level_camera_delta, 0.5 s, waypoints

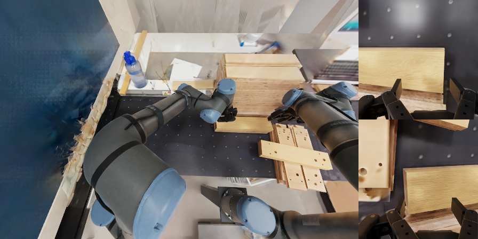R 591 682 328, -26 96 1, -96 -26 5, 73. L 270 679 342, 26 97 -1, -97 26 5, 75. Camera 811, -1 90 45, 100 1 0

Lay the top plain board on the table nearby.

R495528501500500500499 L503531501500500500499
